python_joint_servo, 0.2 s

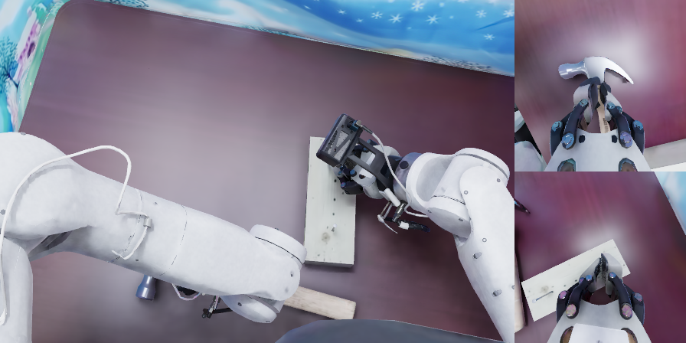R joints -52 -69 48 -73 -61 -39 36, 488 -11 58, 27 71 -65, 94 -35 1, 0. L joints 5 -74 35 -98 -152 12 85, 293 193 38, 10 54 -84, 96 -27 -6, 0. Camera 169 54 1025, 28 5 -96, 17 -99 0
right.servo_j([-0.904, -1.209, 0.844, -1.266, -1.069, -0.688, 0.631])
right.gripper.move(0.000)
left.servo_j([0.082, -1.297, 0.609, -1.719, -2.661, 0.211, 1.483])
left.gripper.move(0.000)

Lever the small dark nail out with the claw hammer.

right.servo_j([-0.915, -1.204, 0.836, -1.257, -1.071, -0.685, 0.645])
left.servo_j([0.078, -1.294, 0.611, -1.719, -2.665, 0.214, 1.474])
